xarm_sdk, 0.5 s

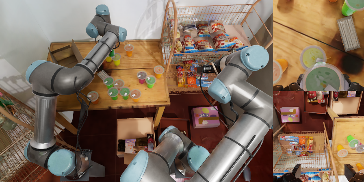R 371 -385 408, 47 1 -88, -1 100 1, 88. L 767 148 160, 0 0 -100, -42 91 0, 75. Camera -91 -28 1066, 48 -1 -88, -2 -100 0
right.set_servo_cartesian([371.1, -384.8, 408.3, 179.3, 28.1, -179.8])
right.set_gripper_position(850)
left.set_servo_cartesian([767.4, 148.1, 160.0, 180.0, 0.1, -154.9])
left.set_gripper_position(727)

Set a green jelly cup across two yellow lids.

left.set_servo_cartesian([766.6, 147.8, 168.2, 180.0, 0.1, -154.9])
left.set_gripper_position(850)
